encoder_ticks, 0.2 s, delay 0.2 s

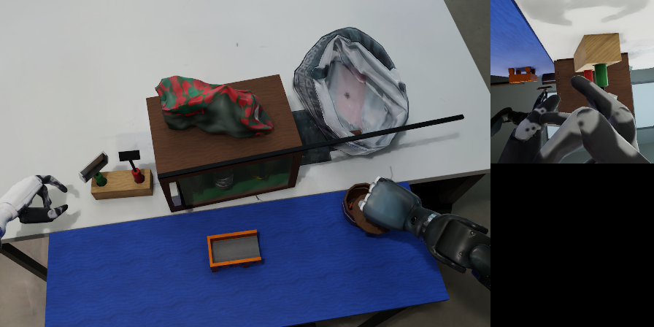R joints -36 -58 36 -16 -53 -14 34, 452 -265 101, 1 8 -100, 54 84 7, 18, tips -74 90 151, -80 132 160, -83 101 130, -110 121 131, -97 103 84. L joints -46 53 -38 44 -9 -11 -24, 556 370 82, 11 -91 -41, 99 8 10, 28, tips 65 97 154, 69 147 160, 74 111 130, 101 133 132, 88 112 84. Camera 140 38 957, 46 -5 -89, -11 -99 0
1636,1385,2458,1861,1447,1892,2435,18,-74,90,151,-80,132,160,-83,101,130,-110,121,131,-97,103,84,1527,2648,1616,2548,1945,1927,1770,28,65,97,154,69,147,160,74,111,130,101,133,132,88,112,84

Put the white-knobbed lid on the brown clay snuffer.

1566,1392,2513,1934,1449,1883,2384,0,-74,90,151,-80,132,160,-83,101,130,-110,121,131,-97,103,84,1527,2648,1616,2548,1945,1927,1770,33,65,97,154,69,146,160,74,111,130,101,133,132,88,112,84
